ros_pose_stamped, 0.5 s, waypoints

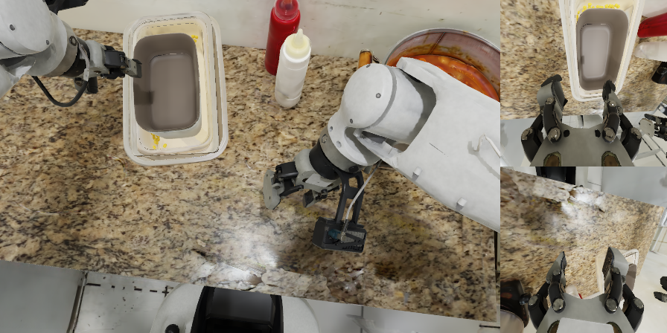R 341 -55 171, -38 38 -84, -5 90 43, 70. L 508 255 209, 29 -14 -94, 19 -96 21, 68. Camera 239 -9 771, 24 3 -97, 13 -99 0
right_pose: {position: {x: 0.3409, y: -0.0546, z: 0.1709}, orientation: {x: 0.069, y: -0.957, z: -0.213, w: 0.186}}
right_gripper: {position: 0.0697}
left_pose: {position: {x: 0.5083, y: 0.2549, z: 0.2090}, orientation: {x: 0.980, y: 0.111, z: 0.140, w: 0.090}}
left_gripper: {position: 0.0682}

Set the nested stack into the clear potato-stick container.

finished: true
